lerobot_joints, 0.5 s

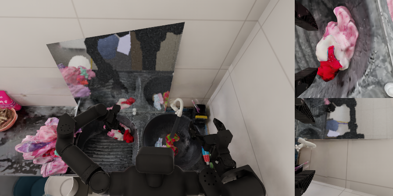R joints -90 -160 12 -158 -168 32 -8, 268 -232 481, 95 12 -28, 13 -99 1, 105. L joints 85 128 67 -90 137 57 39, 406 247 -29, -1 -8 -100, -26 -96 8, 88. Camera -102 47 1264, 53 -2 -85, -1 -100 2
{"right_j1.pos": -89.9, "right_j2.pos": -160.0, "right_j3.pos": 12.1, "right_j4.pos": -158.3, "right_j5.pos": -168.1, "right_j6.pos": 32.3, "right_j7.pos": -8.3, "right_grip.pos": 100, "left_j1.pos": 85.3, "left_j2.pos": 128.4, "left_j3.pos": 66.9, "left_j4.pos": -90.3, "left_j5.pos": 137.4, "left_j6.pos": 57.1, "left_j7.pos": 38.6, "left_grip.pos": 84}

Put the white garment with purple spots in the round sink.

{"right_j1.pos": -89.9, "right_j2.pos": -160.0, "right_j3.pos": 12.1, "right_j4.pos": -158.3, "right_j5.pos": -168.1, "right_j6.pos": 32.3, "right_j7.pos": -8.3, "right_grip.pos": 100, "left_j1.pos": 90.6, "left_j2.pos": 131.2, "left_j3.pos": 66.6, "left_j4.pos": -87.7, "left_j5.pos": 128.4, "left_j6.pos": 54.7, "left_j7.pos": 31.7, "left_grip.pos": 88}
